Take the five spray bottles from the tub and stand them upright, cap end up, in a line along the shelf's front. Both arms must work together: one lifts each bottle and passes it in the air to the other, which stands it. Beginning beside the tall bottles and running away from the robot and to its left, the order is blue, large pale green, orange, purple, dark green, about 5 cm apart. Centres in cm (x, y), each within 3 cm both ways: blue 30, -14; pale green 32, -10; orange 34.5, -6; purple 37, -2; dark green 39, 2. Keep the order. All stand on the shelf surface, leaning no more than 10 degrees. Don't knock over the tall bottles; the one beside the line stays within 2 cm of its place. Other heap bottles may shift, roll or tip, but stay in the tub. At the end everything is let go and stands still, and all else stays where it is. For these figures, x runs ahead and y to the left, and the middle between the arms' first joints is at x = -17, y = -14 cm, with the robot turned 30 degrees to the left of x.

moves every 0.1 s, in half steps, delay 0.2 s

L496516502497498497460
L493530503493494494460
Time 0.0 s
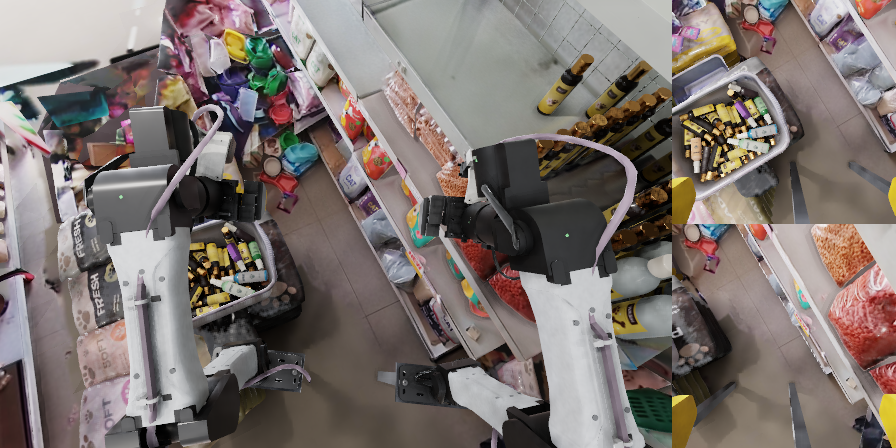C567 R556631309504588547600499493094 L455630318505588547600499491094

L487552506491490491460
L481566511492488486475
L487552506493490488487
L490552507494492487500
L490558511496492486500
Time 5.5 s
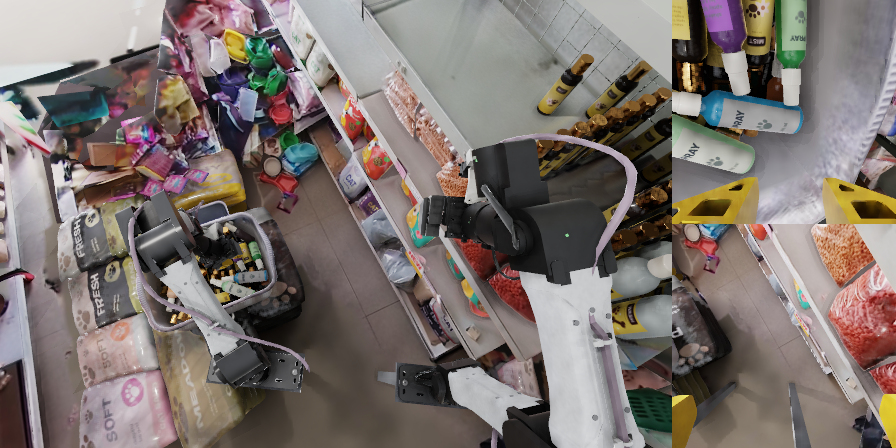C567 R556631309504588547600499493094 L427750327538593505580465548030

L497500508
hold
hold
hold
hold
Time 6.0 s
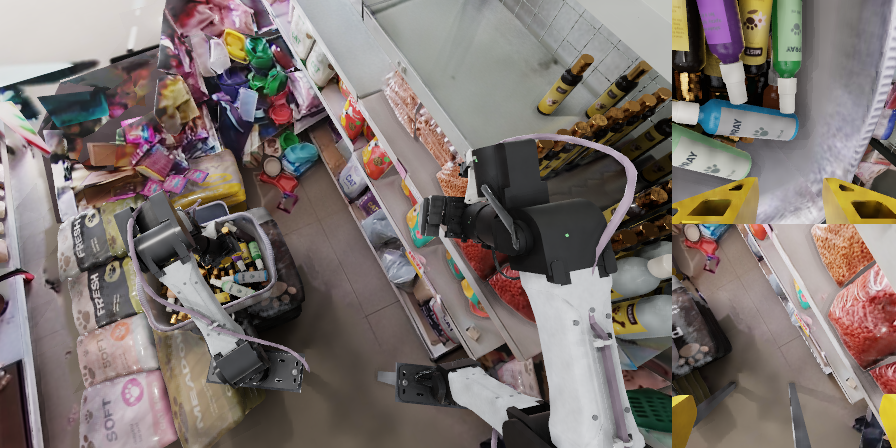C567 R556631309504588547600499493094 L426750328539592507579463549030

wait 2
L505518502
L512536503
L522560506
L532572508
L533564511
L537564514
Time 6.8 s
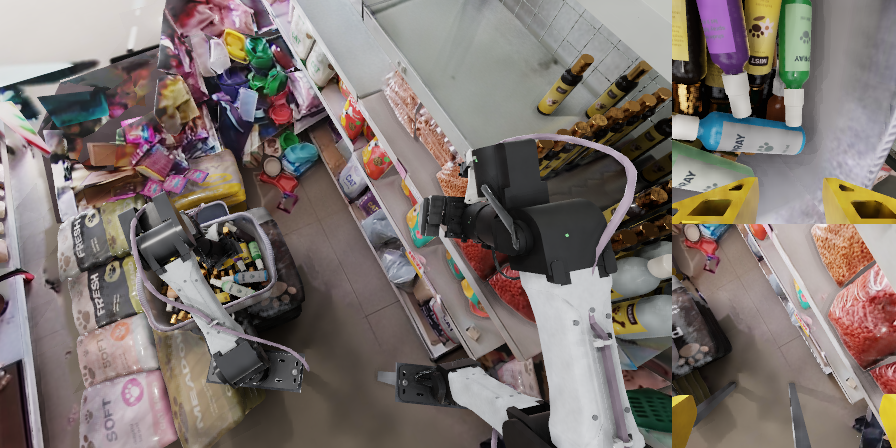C567 R556631309504588547600499493094 L426757329538592509578463550030

L534566518
L530556513
L532550508
L526544510
L524540514
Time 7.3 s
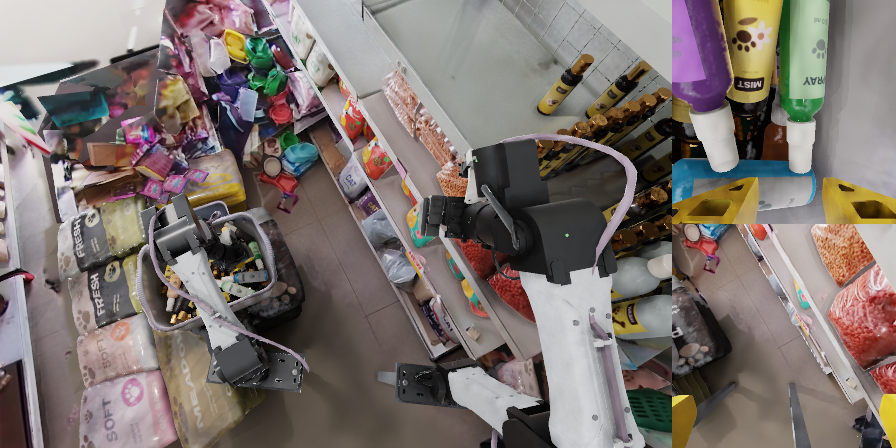C567 R556631309504588547600499493094 L432772330539592508578463550030

L521526508
L520520506
L518518507
L518520507
L519520504
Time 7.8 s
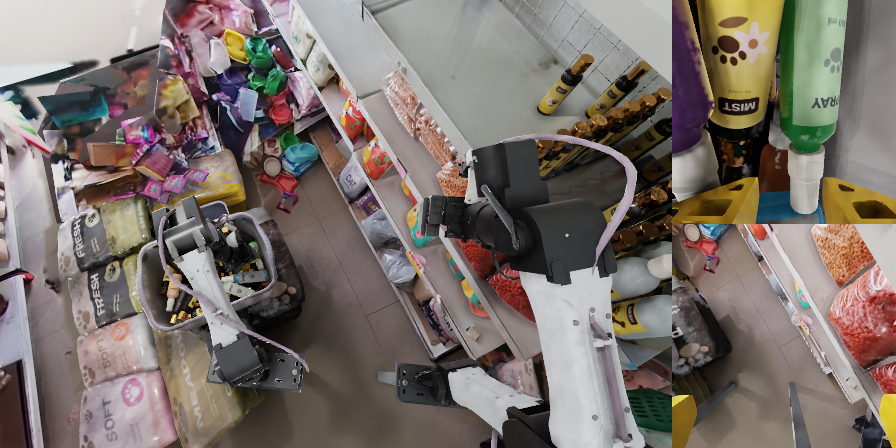C567 R556631309504588547600499493094 L434778332539592508578463550030

L517518503
L514518502
L514518502
L514520502
L513518501500502504493
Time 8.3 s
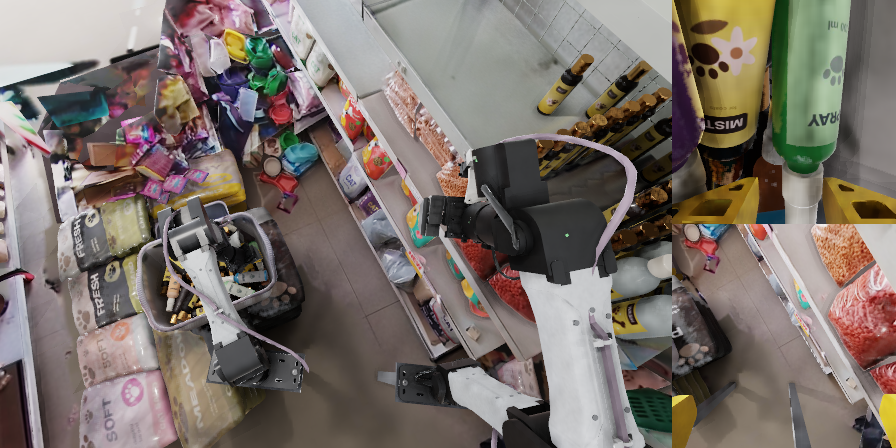C567 R556631309504588547600499493094 L436781332539591508577462551030

L510516498500504504494
L509512496
L508510494
L507510495
L507510495
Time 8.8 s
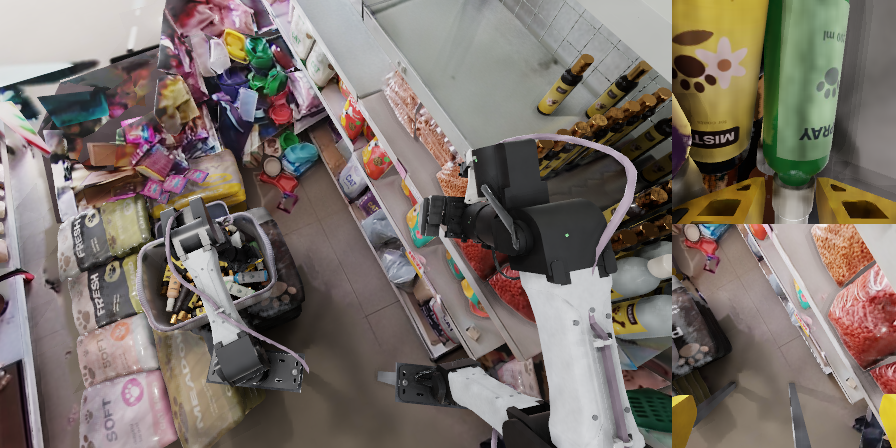C567 R556631309504588547600499493094 L436783333539591510577462551024

L507508495
L504506494
L498504495
L496502495
L498502496
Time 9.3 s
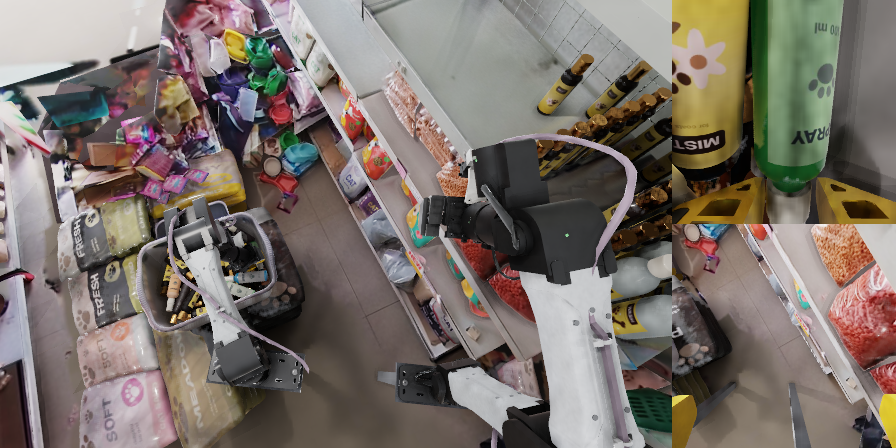C567 R556631309504588547600499493094 L438784333539592509578462550024

L498500496
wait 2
L499500498500500500476
L499500498500500500476
L501500497500498500480
L501500497499498498480
L501498497499498498480
